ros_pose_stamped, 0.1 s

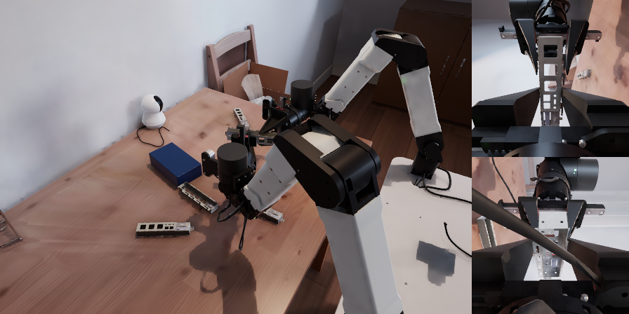R 386 -16 165, 18 98 -1, 2 1 100, 37. L 412 8 166, 33 -94 -1, -3 0 -100, 28. Camera 92 581 628, 42 -66 -62, -85 -53 0
right_pose: {position: {x: 0.3855, y: -0.0163, z: 0.1648}, orientation: {x: 0.070, y: 0.707, z: 0.701, w: 0.057}}
right_gripper: {position: 0.0365}
left_pose: {position: {x: 0.4125, y: 0.0082, z: 0.1661}, orientation: {x: -0.129, y: 0.700, z: -0.694, w: 0.107}}
left_gripper: {position: 0.0280}

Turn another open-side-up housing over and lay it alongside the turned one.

right_pose: {position: {x: 0.3855, y: -0.0162, z: 0.1651}, orientation: {x: 0.069, y: 0.707, z: 0.701, w: 0.056}}
right_gripper: {position: 0.0518}
left_pose: {position: {x: 0.4140, y: 0.0072, z: 0.1670}, orientation: {x: -0.133, y: 0.698, z: -0.695, w: 0.109}}
left_gripper: {position: 0.0000}
